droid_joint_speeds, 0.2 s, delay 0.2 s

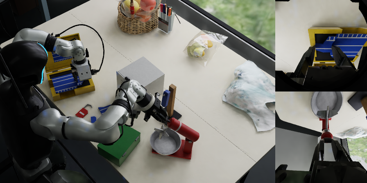R joints -104 -76 96 -3 -30 5 78, 350 -287 177, 42 -53 -74, 78 63 -1, 18. L joints -88 63 -86 -4 -11 26 -69, 292 153 54, 0 1 -100, -94 35 0, 44. Camera -203 -794 1200, 42 49 -76, 77 -64 0

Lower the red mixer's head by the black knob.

[0.30, 0.14, 0.12, -0.19, -0.20, 0.48, -0.10, 0.96, 0.00, 0.00, 0.00, 0.00, 0.00, 0.00, 0.00, 0.60]
